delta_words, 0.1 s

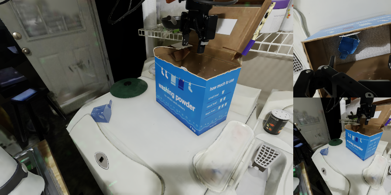R 141 150 482, -5 100 1, -31 -3 95, 87. Camera 454, -4 57 82, 100 7 0

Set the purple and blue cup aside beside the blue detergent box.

R left 54 down 7 near 25 tipnear 1 cw 1 tipright 1 open 1
